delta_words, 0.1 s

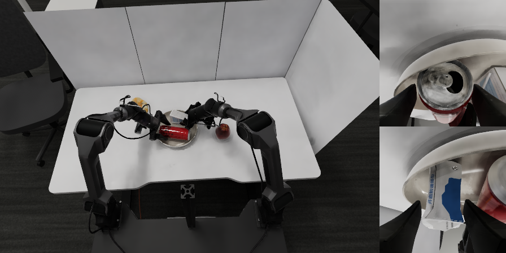R -46 898 600, -58 77 28, -37 5 -93, 53. L -136 911 538, 58 81 1, 16 -13 98, 70. Camera 953, -2 85 53, 100 3 0

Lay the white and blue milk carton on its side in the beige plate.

R right 18 up 52 near 7 tipaway 0 open 5 L left 15 up 57 away 1 tipright 1 open 3
